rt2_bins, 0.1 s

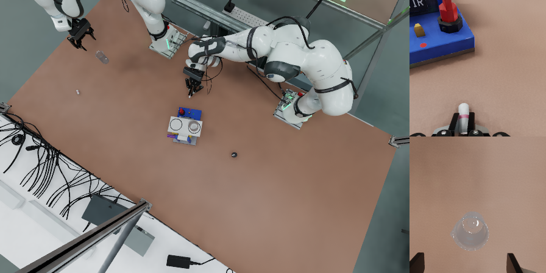R 319 -812 150, 0 0 -100, 100 -1 0, 89. L 227 -133 14, 71 0 -71, 0 -100 0, 14. Camera 594 201 971, -16 -10 -98, -51 86 -1

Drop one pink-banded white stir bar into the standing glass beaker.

0 128 128 128 128 128 128 1 128 128 128 128 128 128 255
